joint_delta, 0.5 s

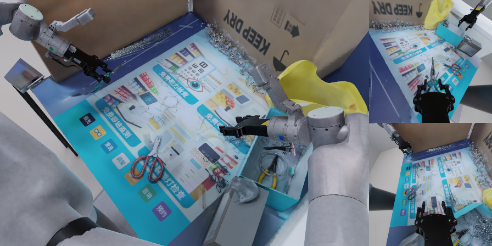R joints 86 71 -97 -87 60 21 62, 426 -248 206, 11 73 -68, 91 -34 -22, 57. L joints -57 81 72 -107 -73 33 -35, 400 189 166, 27 -71 -65, -78 -56 28, 40. Camera 46 -336 806, 44 28 -85, 54 -84 0

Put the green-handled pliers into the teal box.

R366412552502686339498513 L582444510515373181428460
